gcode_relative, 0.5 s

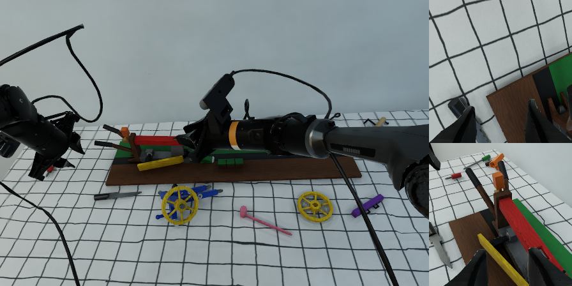R 425 110 155, 42 84 -35, 90 -45 0, 26. L 404 363 119, 38 0 -93, 87 -34 35, 31. Camera -9 26 550, 72 3 -70, 0 -100 -5

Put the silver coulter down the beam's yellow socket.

T1 G91 G1 X0.0 Y0.0 Z0.0 A0.0 B0.0 C0.0 S26.8
T2 G91 G1 X-25.7 Y-11.9 Z-42.2 A-11.8 B17.8 C15.1 S32.4
